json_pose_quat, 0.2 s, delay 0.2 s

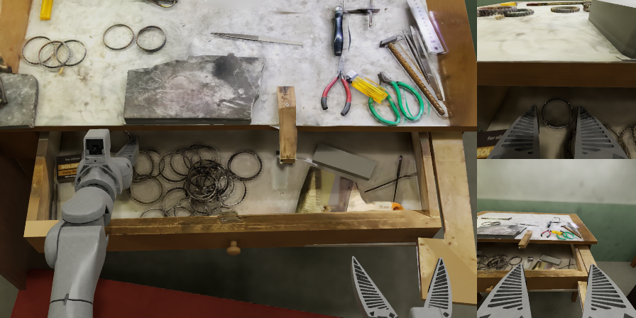R 324 -279 121, 91 -4 -42, -3 -100 3, 119. L 668 220 -124, 78 2 -63, 2 -100 -1, 72. Camera 47 -35 1060, 44 0 -90, -1 -100 0
{"right": {"position": [0.324, -0.279, 0.121], "rotation": [0.022, 0.842, -0.004, 0.540], "gripper": 0.119}, "left": {"position": [0.668, 0.220, -0.124], "rotation": [0.009, -0.902, -0.008, -0.431], "gripper": 0.072}}

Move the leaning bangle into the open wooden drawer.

{"left": {"position": [0.648, 0.220, -0.089], "rotation": [0.008, -0.902, -0.008, -0.432], "gripper": 0.074}}
